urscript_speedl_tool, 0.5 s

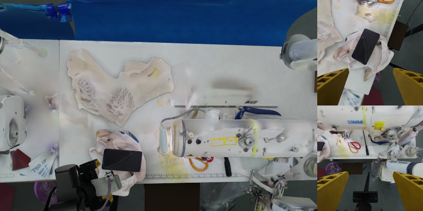R 422 803 -407, 1 88 48, 100 0 -1, 94. L -84 950 -284, 43 90 8, 36 -8 -93, 94. Camera 1107, 11 99 -4, 99 -11 0

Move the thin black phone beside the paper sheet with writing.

speedl(in_tool([0.000, 0.000, 0.000, 0.00, 0.00, 0.00]), a=5) # right
rq_move(0) # right
speedl(in_tool([0.002, -0.034, 0.047, -0.19, -0.02, 0.33]), a=5) # left
rq_move(0) # left
